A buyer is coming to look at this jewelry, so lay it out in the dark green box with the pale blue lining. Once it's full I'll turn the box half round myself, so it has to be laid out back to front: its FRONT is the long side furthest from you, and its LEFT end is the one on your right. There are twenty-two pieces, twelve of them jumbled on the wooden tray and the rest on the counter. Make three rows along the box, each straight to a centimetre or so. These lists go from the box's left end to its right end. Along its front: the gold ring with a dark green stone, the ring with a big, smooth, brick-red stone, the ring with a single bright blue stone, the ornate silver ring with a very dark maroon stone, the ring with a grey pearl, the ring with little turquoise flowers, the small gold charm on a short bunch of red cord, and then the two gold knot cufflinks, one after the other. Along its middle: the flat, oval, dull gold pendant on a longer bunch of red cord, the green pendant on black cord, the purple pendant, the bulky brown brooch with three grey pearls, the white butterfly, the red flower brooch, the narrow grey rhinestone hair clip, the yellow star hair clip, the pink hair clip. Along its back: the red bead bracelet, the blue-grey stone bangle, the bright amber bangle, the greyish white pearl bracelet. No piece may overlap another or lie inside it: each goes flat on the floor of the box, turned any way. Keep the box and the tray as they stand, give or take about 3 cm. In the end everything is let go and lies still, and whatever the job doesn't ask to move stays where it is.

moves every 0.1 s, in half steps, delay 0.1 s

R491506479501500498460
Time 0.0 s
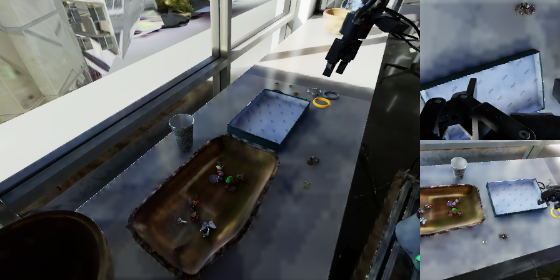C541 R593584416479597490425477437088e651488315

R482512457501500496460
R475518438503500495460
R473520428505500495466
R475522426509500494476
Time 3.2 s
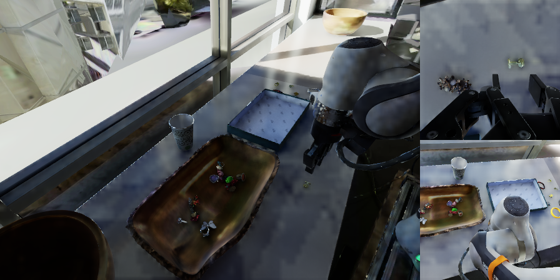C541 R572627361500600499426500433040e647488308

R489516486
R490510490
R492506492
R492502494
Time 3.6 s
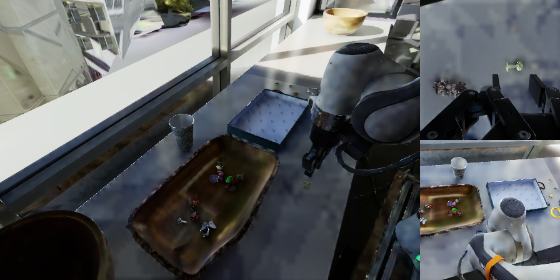C541 R571629360501600499426500433040e645488310

R492502494
R492502494
R492502494
R497502495
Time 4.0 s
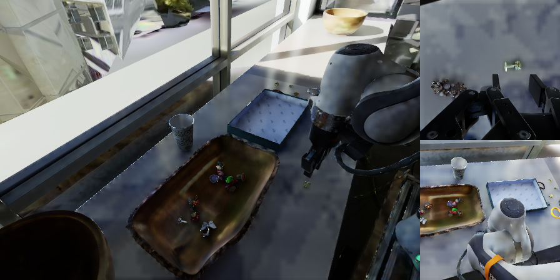C541 R571629360500600499425499433040e645488310

hold
hold
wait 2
R500512498
R499524496
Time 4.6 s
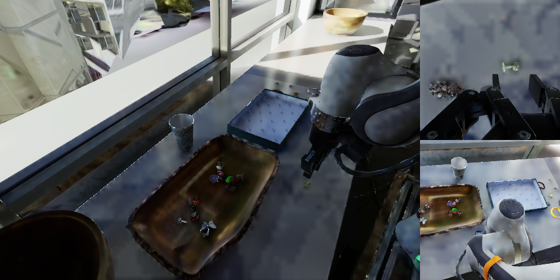C541 R570630359500600499425499434040e644487310

R499536494
R498544492501500498500
R498546492
R499544496
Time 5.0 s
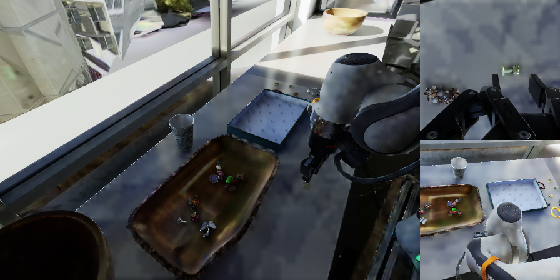C541 R570634358499600500425499434040e641487312

R500540502
R501534506
R502528508
R502524510
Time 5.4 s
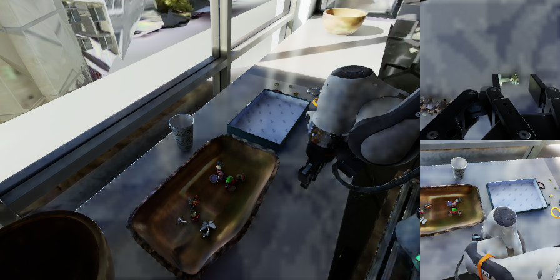C541 R570640357499600500425499434040e634487317

R503520512
R503516512
R503514514
R505512513
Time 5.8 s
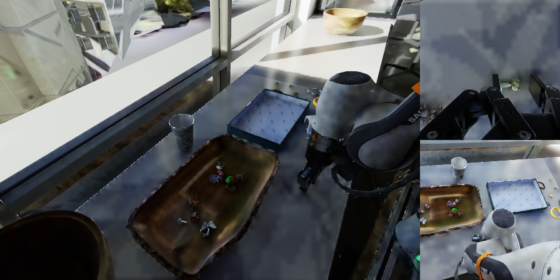C541 R570642356499600499424499435040e631487320

R507510513
R507506513
R505504513
R507504513
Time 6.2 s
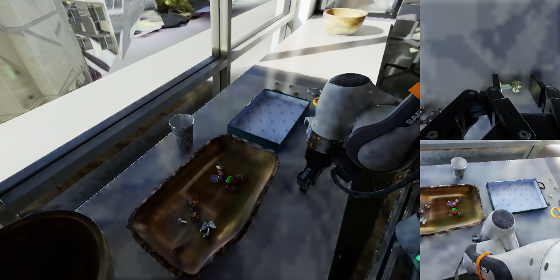C541 R570643356499600499424499435040e630487320

R507504513
R507504513
R505504511
R504504507
R500500500500500500500
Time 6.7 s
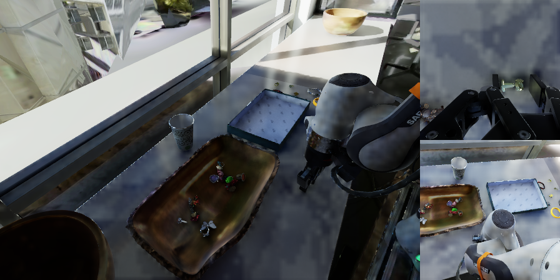C541 R570643357499600500425500434040e630487320

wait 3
R500498500
R500496500
R500496500
R500496500
R500496500
R500496500
R500496500500500500460
R500496500500500500460
R501492498500500500463
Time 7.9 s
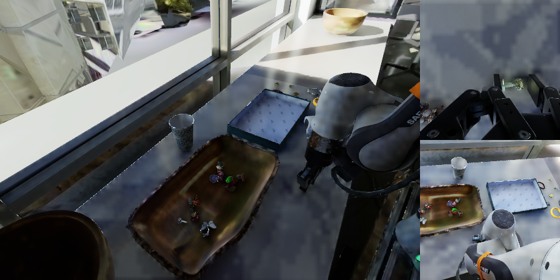C541 R570643357499600500425500434032e630487320

R503488495500500500474
R503488495500500500474
R503488495500500498474
R503490495
R503490495
R505490495
R505490495
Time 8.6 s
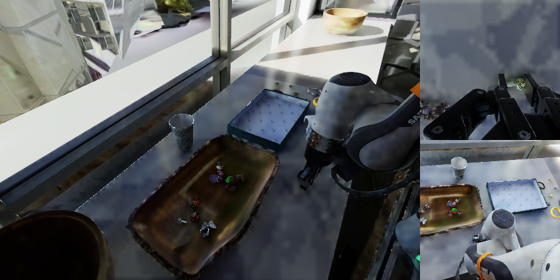C541 R570642358499600501425500434026e631487320

R503490495
R501492496
R500494498
R500498498
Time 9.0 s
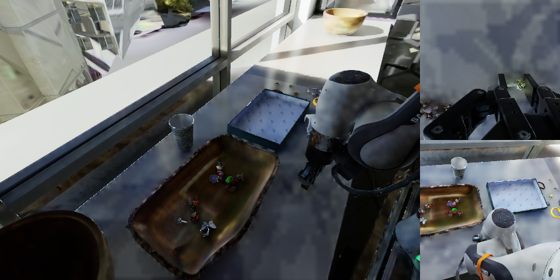C541 R570641357500600501425500434026e632487318

R501478496
R501456496
R498434499
R495420503
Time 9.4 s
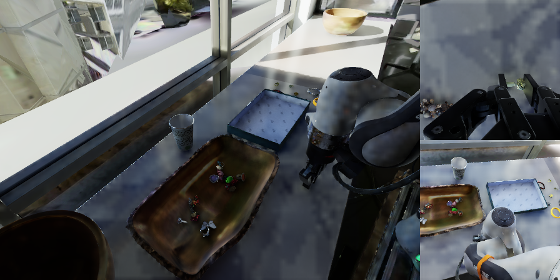C541 R571638357502600500425501434026e637487315

R485424524
R476434540
R468452557
R464468568
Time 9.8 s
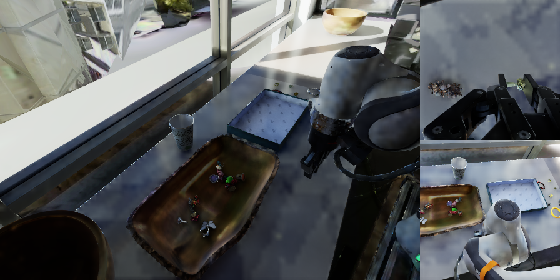C541 R568627360500600502424501435026e645488309

R463480578
R464490586
R461498597497496497490
R456504604497496497490
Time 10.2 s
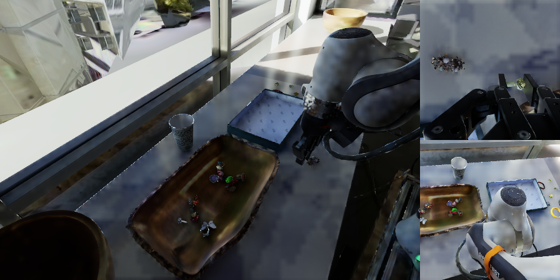C541 R563622368498600502424499435026e642487311

R454506611497496495490
R463512591497496495490
R462516593497496495490
R461516597497494495490
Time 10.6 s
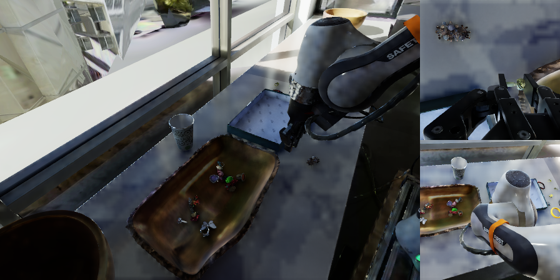C541 R558620378497600501423499436026e636487317

R457516608497494495490
R468516594499494494490
R467520598499496494490
R464524601499496494490
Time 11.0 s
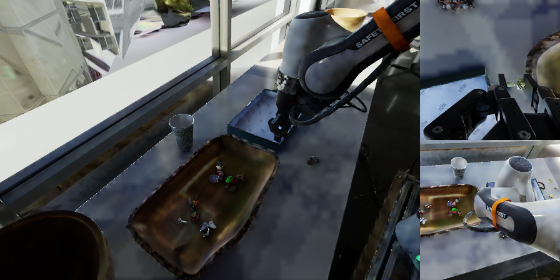C541 R552619388497600501424498436026e629487325

R460522610499494494490
R469524595499494494490
R468528600499494494490
R466530602499496494490
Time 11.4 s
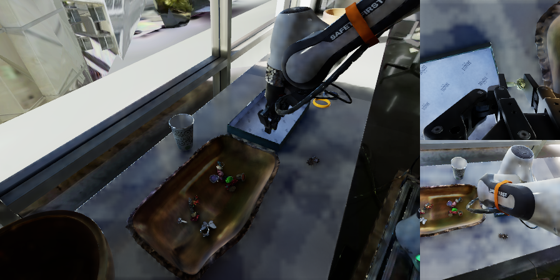C541 R546619399498600500424498436026e622489333

R460530612499496496490
R469530597499494496490
R470536599499494494490
R468538602499494494490
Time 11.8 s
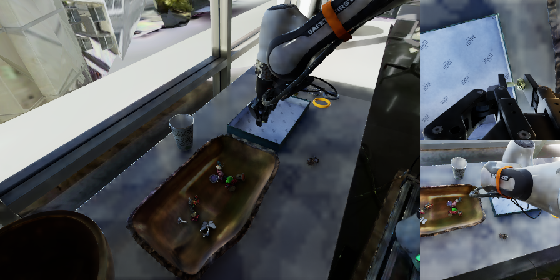C541 R541619408498600500424498436026e617492339

R464538609499496494490
R471538597501496496490
R474542592501496496490
R480544583501494494490
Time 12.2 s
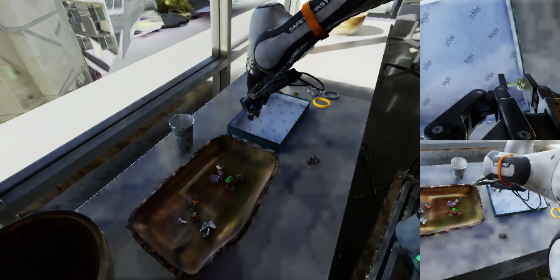C541 R535620418498600500423498436026e611496345

R485542575501494494490
R492538563501494494490
R495538559501494496490
R498538554501496496490
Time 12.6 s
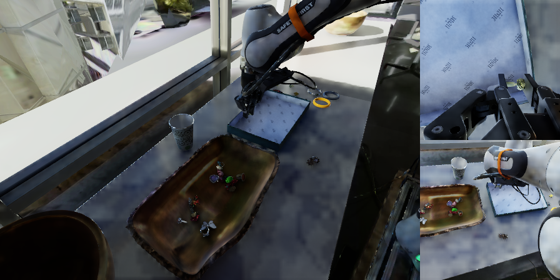C541 R532622424498600500424498435026e607499350

R500540551501496496490
R501540549501496496490
R503540549501494494490
R503540549501494494490
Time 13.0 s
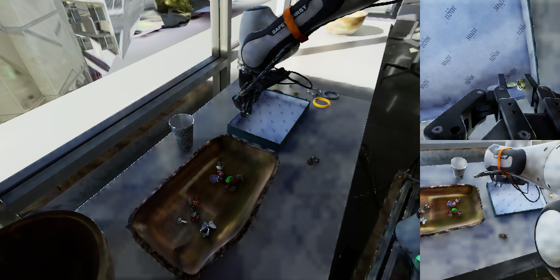C541 R530623427498600500423498436026e606501352

R503540549501494496490
R506538544501496496490
R509534539501496496490
R510532535501496496490
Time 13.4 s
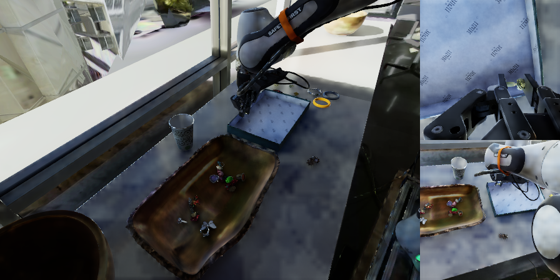C541 R529625429498600499424498436026e604503354

R512530532501496496490
R511530530501494496490
R513530530501494496490
R510528526501496496490
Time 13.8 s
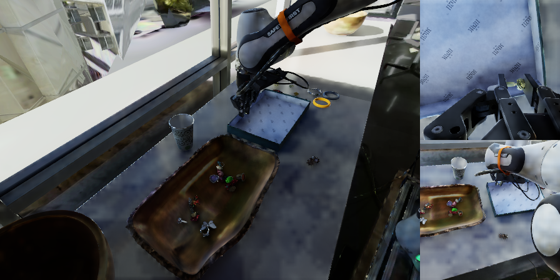C541 R529626430498600500424498435026e604504355

R506520519
R501510512
R497500505
R496494499
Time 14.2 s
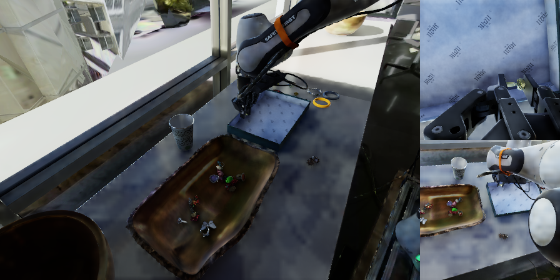C541 R531629434500600500425500434026e602506357

R499494496
R501496494
R501496494
R501496494
R501496494
R501496494
R503496493
R503496493
R503498495
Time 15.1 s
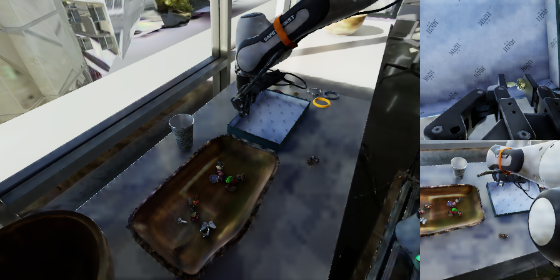C541 R530629434500600500425500434026e602506357

R505498495
R505500495
R505502495
R503502497
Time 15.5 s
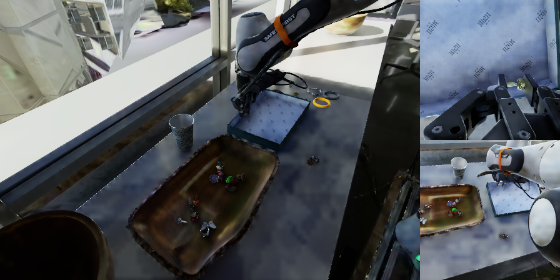C541 R530628434500600500425500434026e602506357

hold
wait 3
R496518501
R494536499
R492536500
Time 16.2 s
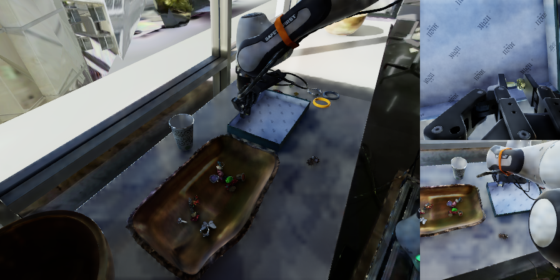C541 R531629433501600499425500434026e602506357

R486544503
R483546508
R482548510
R482544510
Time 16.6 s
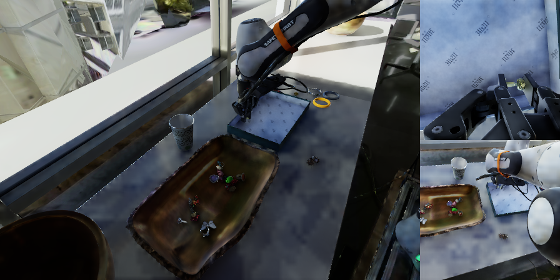C541 R531633432501600499425500433026e601507358

R482540512
R484536512
R484532512
R485528514
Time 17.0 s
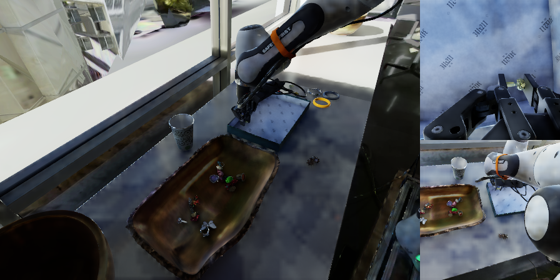C541 R531637431501600498425500433026e600508359

R485526514
R486524511
R488524511
R488520511
